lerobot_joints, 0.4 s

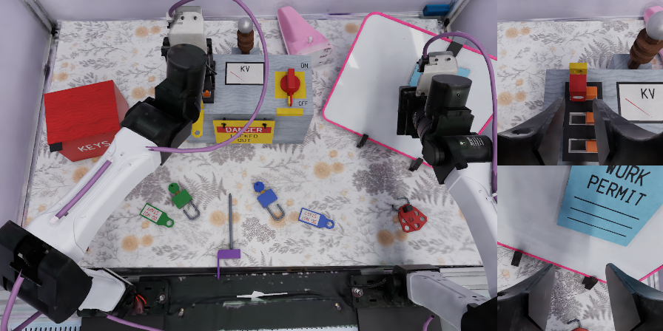R joints 0 75 57 -25 14 -7, 356 -348 186, 72 -25 -64, -10 -96 25, 51. L joints -31 94 78 -9 -27 -11, 453 118 263, 93 -4 -36, -4 -100 0, 25. Camera 22 27 893, 31 -1 -95, -3 -100 0
{"right_j1.pos": 0.3, "right_j2.pos": 74.7, "right_j3.pos": 57.4, "right_j4.pos": -24.8, "right_j5.pos": 14.4, "right_j6.pos": -6.6, "right_grip.pos": 58, "left_j1.pos": -31.3, "left_j2.pos": 93.6, "left_j3.pos": 78.5, "left_j4.pos": -8.6, "left_j5.pos": -26.7, "left_j6.pos": -11.4, "left_grip.pos": 29}

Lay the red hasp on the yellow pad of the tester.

{"right_j1.pos": -8.4, "right_j2.pos": 68.7, "right_j3.pos": 52.1, "right_j4.pos": -31.6, "right_j5.pos": 3.3, "right_j6.pos": -16.9, "right_grip.pos": 58, "left_j1.pos": -31.3, "left_j2.pos": 94.4, "left_j3.pos": 78.7, "left_j4.pos": -8.3, "left_j5.pos": -27.1, "left_j6.pos": -11.5, "left_grip.pos": 29}
